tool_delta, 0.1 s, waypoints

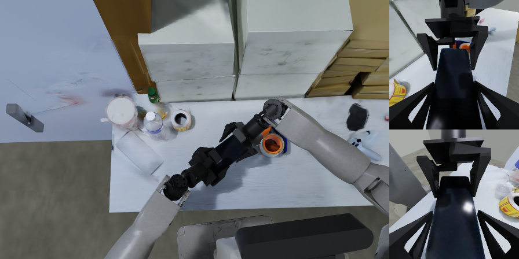R 121 1128 247, -65 54 -53, -61 5 79, 89. L 79 1125 214, 67 53 51, 61 0 -79, 81. Camera 1253, 0 96 27, 100 0 0

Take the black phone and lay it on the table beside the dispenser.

R499500501500501499451 L498499499500501499459
